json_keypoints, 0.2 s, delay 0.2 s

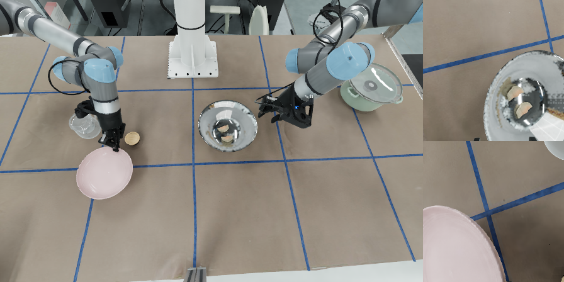R 550 -302 96, 44 -14 -89, -84 27 -46, 7. L 500 267 204, -9 -33 -94, -25 -91 34, 55. Camera 857 24 807, -41 6 -91, 6 100 3
{"right": {"points": [497.4, -284.8, 202.4, 561.5, -305.1, 102.2, 539.1, -298.0, 89.9]}, "left": {"points": [511.2, 305.9, 317.3, 490.8, 232.9, 217.0, 509.5, 300.7, 191.7]}}

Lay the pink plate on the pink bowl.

{"right": {"points": [497.4, -284.8, 202.4, 571.2, -308.3, 107.5, 529.4, -294.9, 84.6]}, "left": {"points": [511.3, 305.9, 317.1, 490.9, 232.9, 216.8, 509.6, 300.9, 191.5]}}
